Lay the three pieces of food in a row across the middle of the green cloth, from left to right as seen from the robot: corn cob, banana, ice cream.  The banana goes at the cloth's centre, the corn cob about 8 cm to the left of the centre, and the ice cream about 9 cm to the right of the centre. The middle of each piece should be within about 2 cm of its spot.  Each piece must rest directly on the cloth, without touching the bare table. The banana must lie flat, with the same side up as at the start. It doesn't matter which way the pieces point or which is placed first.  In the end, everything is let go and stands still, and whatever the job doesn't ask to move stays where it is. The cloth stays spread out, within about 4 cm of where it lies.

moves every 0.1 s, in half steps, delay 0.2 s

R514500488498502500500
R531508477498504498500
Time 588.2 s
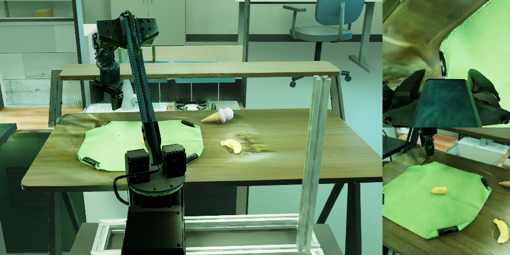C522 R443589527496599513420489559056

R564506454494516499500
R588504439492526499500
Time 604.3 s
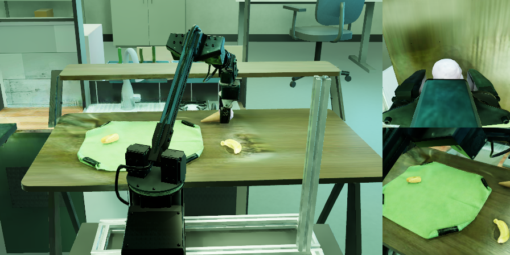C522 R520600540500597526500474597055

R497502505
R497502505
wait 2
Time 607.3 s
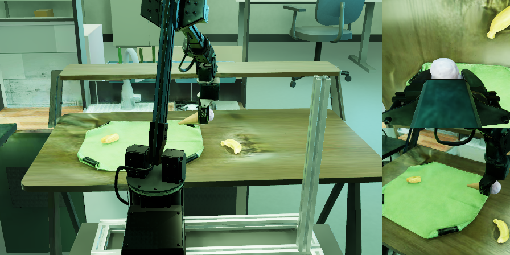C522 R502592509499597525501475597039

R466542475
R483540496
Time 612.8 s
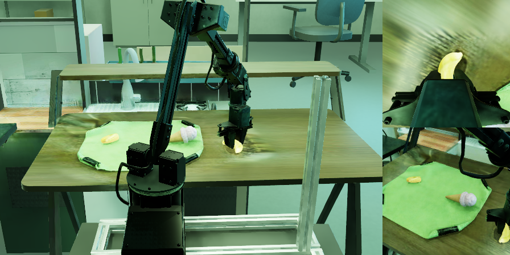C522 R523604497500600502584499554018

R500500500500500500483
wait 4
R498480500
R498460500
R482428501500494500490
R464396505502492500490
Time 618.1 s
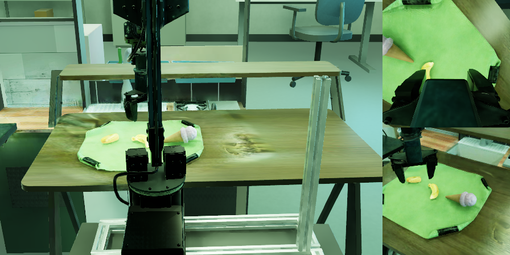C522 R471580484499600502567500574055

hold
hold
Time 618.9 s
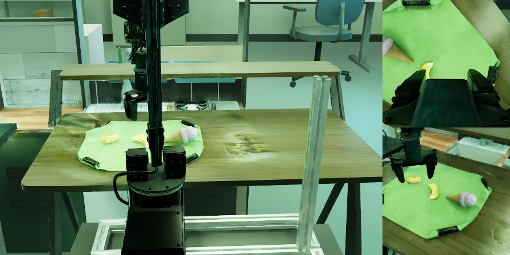C522 R471580483499600502567500574055

hold
hold
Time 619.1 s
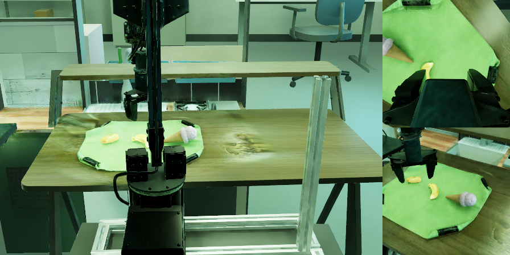C522 R471580483499600502567500574055

hold
hold
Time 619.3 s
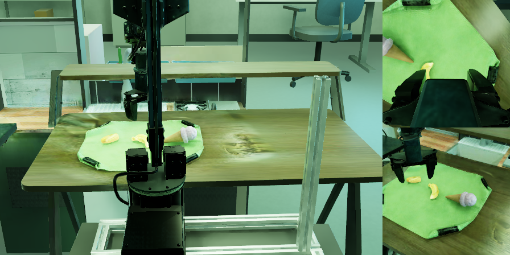C522 R471580483499600502567500574055

done
